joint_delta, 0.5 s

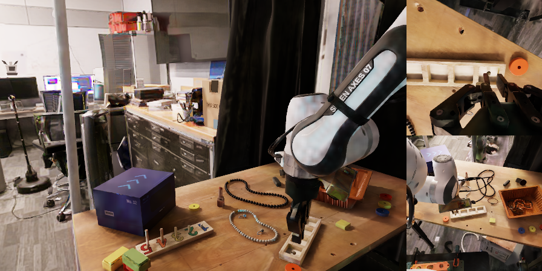R joints -1 -9 -10 -157 -3 148 -22, 389 -79 59, -1 -1 -100, -21 98 -1, 14. Camera 128 478 466, 70 -67 -25, -69 -72 -3

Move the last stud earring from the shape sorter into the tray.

R507518498511513509508501
